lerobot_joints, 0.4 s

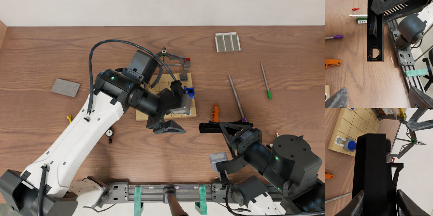R joints 28 30 49 -52 -7 -97, 180 -143 267, 71 45 -54, 43 34 84, 30. L joints -32 89 81 -66 56 55, 207 -27 262, -26 -80 -54, -96 17 22, 60. Camera 62 32 784, 33 -1 -94, 0 -100 0
{"right_j1.pos": 27.9, "right_j2.pos": 30.1, "right_j3.pos": 48.8, "right_j4.pos": -51.8, "right_j5.pos": -6.5, "right_j6.pos": -97.3, "right_grip.pos": 33, "left_j1.pos": -32.1, "left_j2.pos": 88.5, "left_j3.pos": 81.4, "left_j4.pos": -65.9, "left_j5.pos": 56.0, "left_j6.pos": 54.8, "left_grip.pos": 65}

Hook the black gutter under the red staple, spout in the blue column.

{"right_j1.pos": 38.7, "right_j2.pos": 28.7, "right_j3.pos": 45.8, "right_j4.pos": -47.0, "right_j5.pos": 3.1, "right_j6.pos": -97.1, "right_grip.pos": 0, "left_j1.pos": -32.8, "left_j2.pos": 89.4, "left_j3.pos": 83.4, "left_j4.pos": -66.3, "left_j5.pos": 57.0, "left_j6.pos": 55.8, "left_grip.pos": 66}
